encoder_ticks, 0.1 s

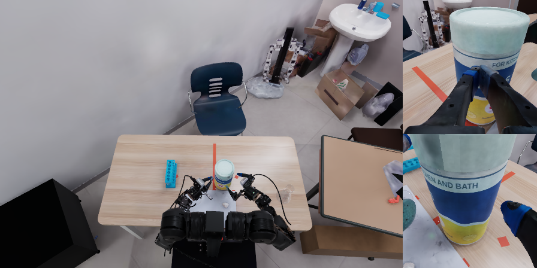R joints -2 38 -25 80 16 30 18, 300 -101 149, 65 73 -23, 75 -66 3, 92. L joints 6 -17 20 82 -3 -26 -22, 300 18 176, 69 -72 -1, -72 -69 -1, 0. Camera -186 32 1369, 54 3 -84, 3 -100 -2
2025,2482,1763,2962,2236,2385,2257,92,2117,1853,2275,2976,2013,1753,1796,0

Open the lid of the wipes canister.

2026,2482,1763,2961,2236,2385,2257,92,2115,1856,2277,2975,2010,1750,1793,0
